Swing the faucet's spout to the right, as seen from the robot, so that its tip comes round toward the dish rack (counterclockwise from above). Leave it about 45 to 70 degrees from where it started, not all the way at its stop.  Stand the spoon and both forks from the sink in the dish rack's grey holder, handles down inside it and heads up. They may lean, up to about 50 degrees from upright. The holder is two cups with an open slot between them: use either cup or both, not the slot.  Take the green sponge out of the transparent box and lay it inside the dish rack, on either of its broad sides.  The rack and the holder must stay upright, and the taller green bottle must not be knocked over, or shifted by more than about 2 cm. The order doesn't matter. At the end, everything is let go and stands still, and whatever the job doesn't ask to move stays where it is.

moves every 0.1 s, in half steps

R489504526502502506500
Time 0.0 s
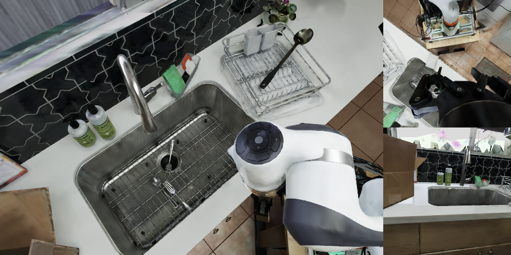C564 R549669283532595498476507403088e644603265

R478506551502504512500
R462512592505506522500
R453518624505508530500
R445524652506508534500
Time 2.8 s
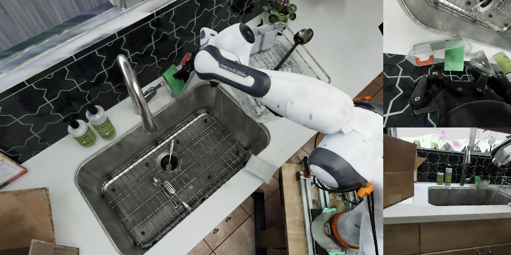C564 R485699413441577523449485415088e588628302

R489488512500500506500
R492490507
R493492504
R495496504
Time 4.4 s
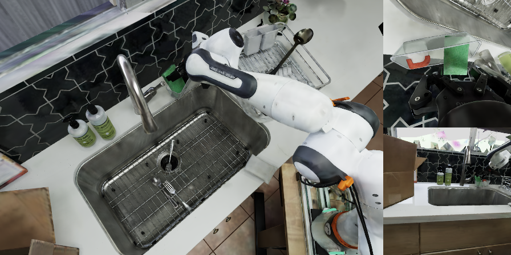C564 R477706416439576521450484415088e583636307

R470524518
R478514515
R485504511
R492498507
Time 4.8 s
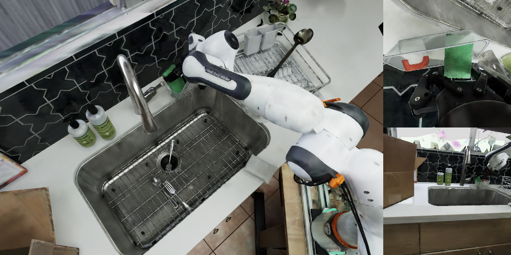C564 R474710418438576522451485414088e581641309

R495496504499506503500
R496496501498506501460
R496496501498506501460
R498498501498504501463
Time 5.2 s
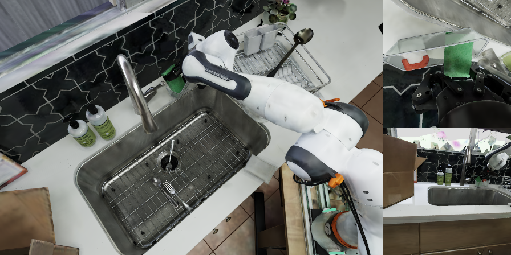C564 R474709418438575522450484415076e581641310

R498500501498504501473
R500504500500502500479
R501504502499502498481
R501504502501500497481
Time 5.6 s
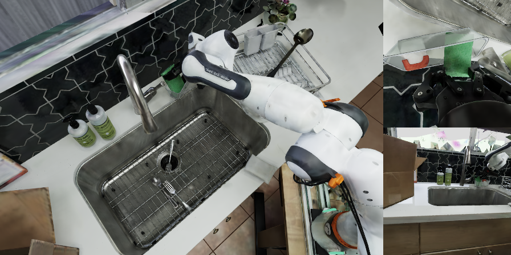C564 R474709418438575522449483416068e581641310

R502504499501500497481
hold
hold
hold
hold
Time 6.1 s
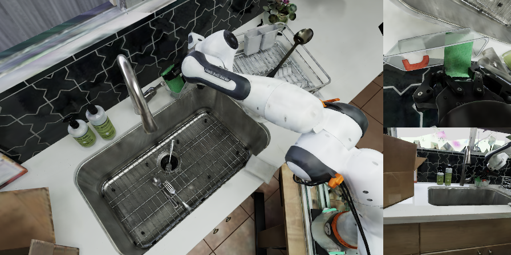C564 R473709418438576522449483416068e581641310

hold
hold
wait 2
R503476501504502505490
R504450501506502513490
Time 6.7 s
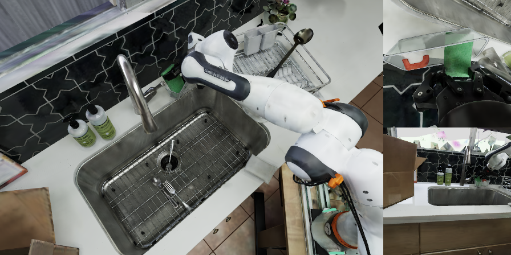C564 R473708419438575524449484416068e581641309

R506412498511504522490
R507378489513504529490
R524354484515496527490
R544346480515490520490
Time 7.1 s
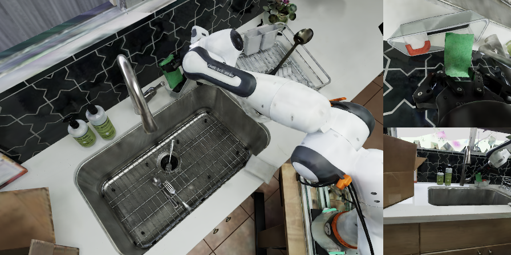C564 R473695422432566532447486416068e583637308

R589360489509476495490
R627380497505464471490
R661400504501452451490
R678410511498448442490
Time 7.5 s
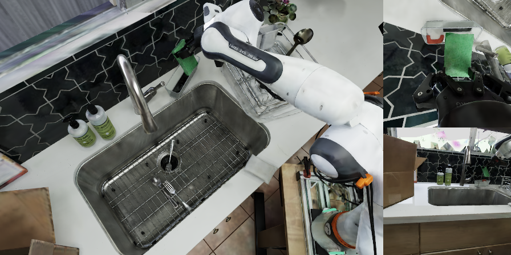C564 R489679424438575525459496409068e592629308

R677422517499446437490
R669434522500444435490
R660460527500444435490
R636482532502448441490
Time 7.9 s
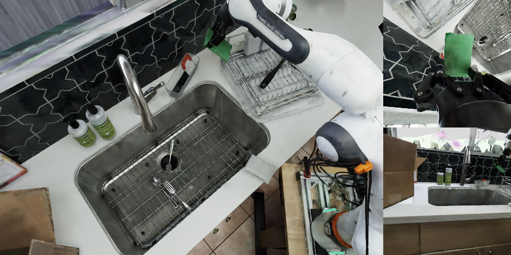C564 R517669427462592511482504402068e598630315

R596500530502458453490
R597520534503456451490
R613532533511450448490e504616587
R585520523511458461490
